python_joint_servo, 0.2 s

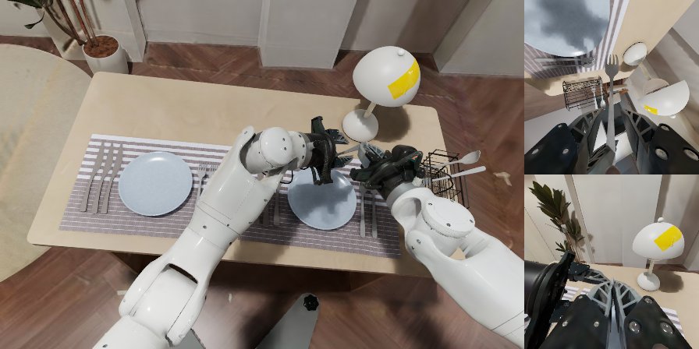R joints -27 -10 12 -112 93 6 -18, 555 -262 261, 90 25 -35, 23 -97 -12, 4. L joints 41 -104 -63 -55 -155 -16 51, 570 -246 219, 36 -82 -43, 90 20 38, 28. Camera 148 9 849, 48 -7 -88, 1 -100 9
right.servo_j([-0.468, -0.177, 0.215, -1.957, 1.627, 0.107, -0.312])
right.gripper.move(0.004)
left.servo_j([0.717, -1.822, -1.103, -0.962, -2.697, -0.284, 0.894])
left.gripper.move(0.028)

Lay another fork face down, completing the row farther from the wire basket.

right.gripper.move(0.000)
left.servo_j([0.705, -1.835, -1.103, -0.938, -2.697, -0.279, 0.884])
left.gripper.move(0.000)
